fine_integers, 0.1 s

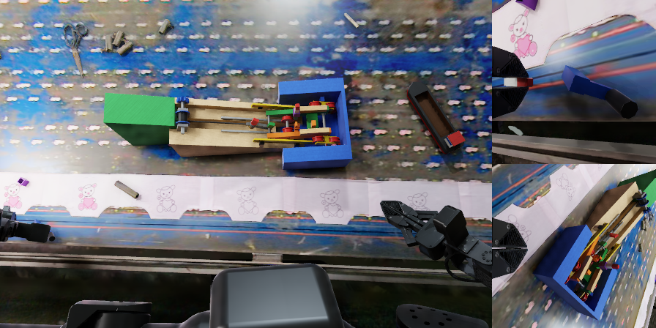R 268 -283 201, 54 54 -65, 70 -71 0, 0. L 234 775 48, 11 45 -89, -98 17 -4, 11. Camera 153 -7 1102, 24 7 -97, 1 -100 -7
26771,-28279,20136,-23969,-9861,-11063,0,23446,77533,4830,-17687,20784,3874,1109

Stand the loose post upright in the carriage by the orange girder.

26778,-28296,20133,-23976,-9857,-11057,0,24729,74380,10797,-18106,20660,2475,0
